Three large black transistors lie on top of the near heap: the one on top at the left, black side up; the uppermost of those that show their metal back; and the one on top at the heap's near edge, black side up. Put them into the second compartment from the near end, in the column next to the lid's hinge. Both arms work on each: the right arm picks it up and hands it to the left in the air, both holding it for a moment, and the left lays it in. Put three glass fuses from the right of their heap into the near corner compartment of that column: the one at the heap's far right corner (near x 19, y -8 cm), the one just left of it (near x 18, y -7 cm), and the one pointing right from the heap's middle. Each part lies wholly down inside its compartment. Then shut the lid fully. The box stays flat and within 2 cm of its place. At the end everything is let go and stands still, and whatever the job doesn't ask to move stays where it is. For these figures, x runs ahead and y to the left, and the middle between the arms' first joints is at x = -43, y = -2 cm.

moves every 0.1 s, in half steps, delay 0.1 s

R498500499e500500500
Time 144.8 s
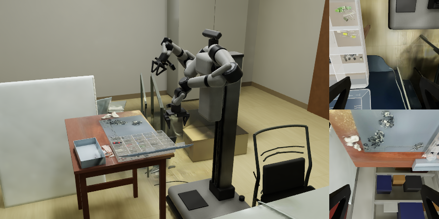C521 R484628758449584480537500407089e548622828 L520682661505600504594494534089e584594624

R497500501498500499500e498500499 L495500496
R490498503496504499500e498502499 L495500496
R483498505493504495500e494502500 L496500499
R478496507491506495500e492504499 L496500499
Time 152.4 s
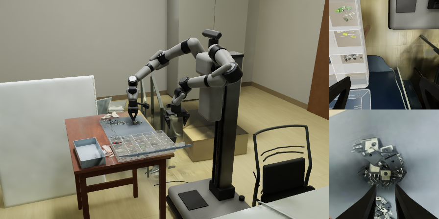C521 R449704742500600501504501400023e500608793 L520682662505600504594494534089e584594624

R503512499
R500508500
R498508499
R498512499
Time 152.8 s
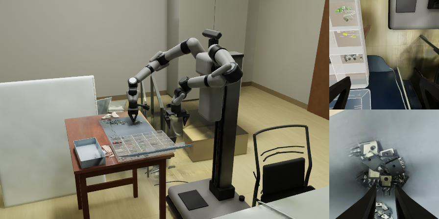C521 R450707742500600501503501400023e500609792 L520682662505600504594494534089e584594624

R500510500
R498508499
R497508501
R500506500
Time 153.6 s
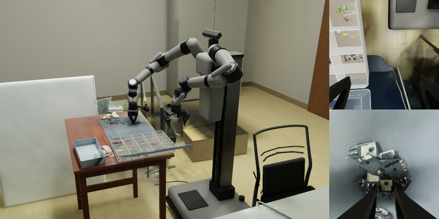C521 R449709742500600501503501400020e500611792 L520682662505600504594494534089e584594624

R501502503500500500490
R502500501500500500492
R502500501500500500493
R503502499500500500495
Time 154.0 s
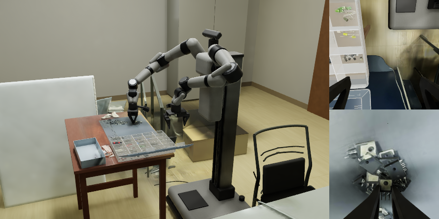C521 R449709742500600501503501400014e500611792 L520682662505600504594494534089e584594624

R501502498500500500495
R501500498500500500505
R501500503
hold
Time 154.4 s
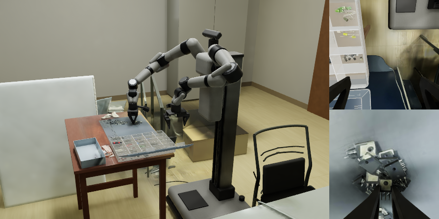C521 R449709742500600501503501400014e500611792 L520682662505600504594494534089e584594624

hold
hold
hold
R495496502 L489496507503512510460
R492492505 L477492515506522519460
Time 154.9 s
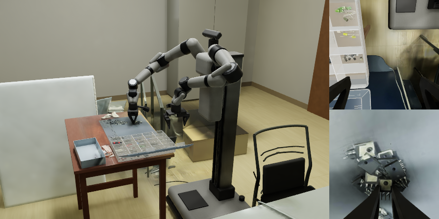C521 R449709742500600500503500400014e500611792 L519682662504600505595495532082e584594624

R492482504 L474492512506526524460
R493472502 L477494511507526522463e519472507
R495470502 L477494511509526522479e514470507
R497470501 L473490509506526524494
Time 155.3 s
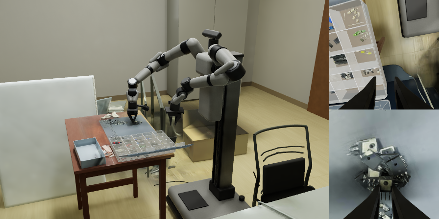C521 R448707742500600500502500400014e500610792 L514681667490599512599509513019e587591625

R499466502 L469488508506526524500
R499460502 L469490508506526524500
R503460497499498497500 L474492507506526524500
R509462488495498496500 L473492509506526524500e500488504
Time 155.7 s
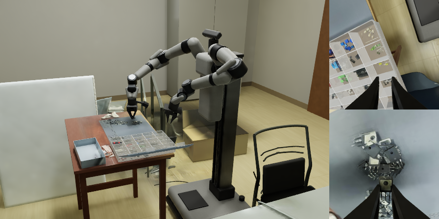C521 R448700742500600499502499400014e500606794 L508679671477595521597525494016e589588625

R516468474491500495500 L473494509506524524500e494490504
R521472465488500493500 L470490512506526524500
R527478455486498491500 L469488521508530524500
R529482449484500490500 L470488519508528524500
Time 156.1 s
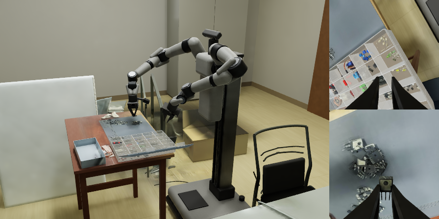C521 R452695736504600492501492400014e500604794 L503677673467589532588541478016e589588626

R530482443483500489500 L472492513508526524500
R532482442481500489500 L473492520509528522500
R530480441480500491500 L472492517509528522500
R531482439480500491500 L472492519508528524500
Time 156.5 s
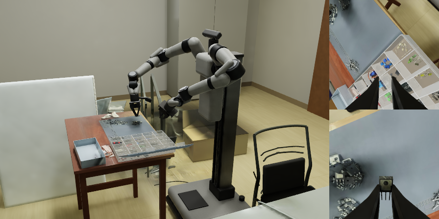C521 R458691726511597481500481402014e500604794 L497675676459580544574557464016e586591625

R531482439481500489500 L473494520509528522500
R531484439481500489500 L473492520509528522500
R530480436480500491500 L473492522508528524500
R530480436480500491500 L475494523509528522500
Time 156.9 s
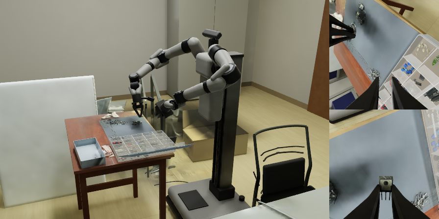C521 R464689715519593469498469405014e500606793 L491673680457570556555570454016e581596624

R529478438481500489500 L473498528509528521500
R527480444483500489500 L470500529509524521500
R517486459487500495500 L480502525508516514500
R511490470491500497500 L487510523504508506500
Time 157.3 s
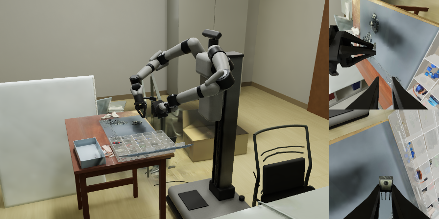C521 R470686704525587458495458409014e499608791 L485672685458561568535580450016e574603625

R508490477492500497500 L486514520501504503500
R508488477492500497500 L485512522501504503500
R505490481492500497500 L487512517
R505490481494500498500 L490510511501502503500
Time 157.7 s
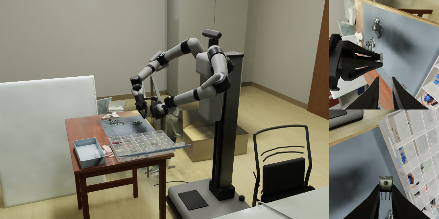C521 R472685700527585455494455411014e499609791 L483675689460559570531581450016e571607625

R506492485494500498500 L489508507
R504494489 L492506505
R504494489 L492504505
R503492486496500499500 L492506505
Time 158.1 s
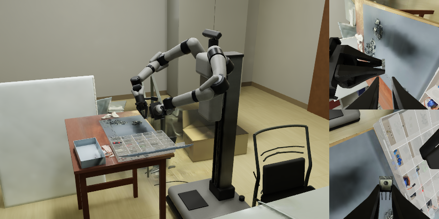C521 R473684699527584453494453412014e499610790 L482676692460558571530581450016e569609626

R503492486 L490506505499500502500
R504494489496500499500 L492506504
R501494492 L494504500
R500494494 L497502497
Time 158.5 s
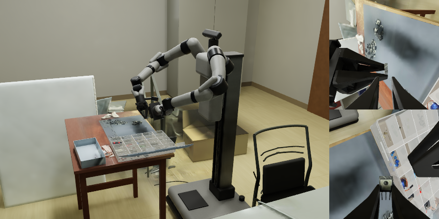C521 R473684697528583452493452413014e499610790 L481677693460558571529582450016e568610627

R500494496 L497502497
R498494495 L498502495
R500494496 L497502497
R500496496 L497502497
R499496497 L497500497
hold
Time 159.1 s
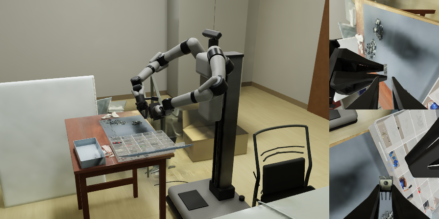C521 R473684697528583451493451413014e499610790 L481677693460558571529582450016e568611627

hold
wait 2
L496508511
L491516520
L493516525
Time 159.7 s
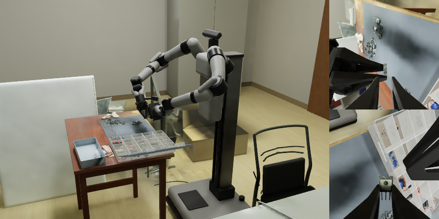C521 R473683697528583451493451413015e499610790 L479678694459558571529582450016e567611627

L496512518
L498512512
L498512510
L498512512
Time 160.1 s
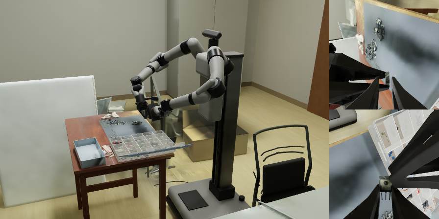C521 R473683697528583451493451413015e499610790 L478680697459557571529582451016e565614628

L498510510
L499510508
L500508506
L499508508
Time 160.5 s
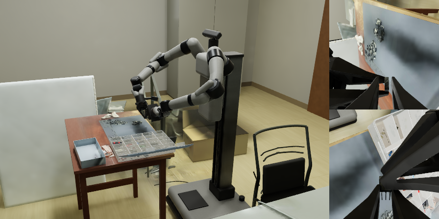C521 R473683697528583451493451413015e499610790 L477681698459557571529582451016e564616629

L499506508
L500504506500500500495
L500504504500500500495
L501502503500500500494
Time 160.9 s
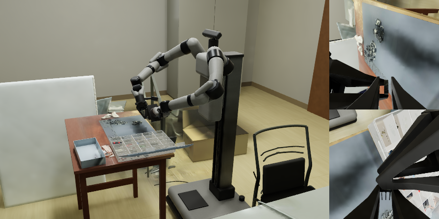C521 R473683697528583451492451413015e499610790 L477682699459557571529582451013e563616629

L502502501500500500495
L504502501500500500495
hold
hold
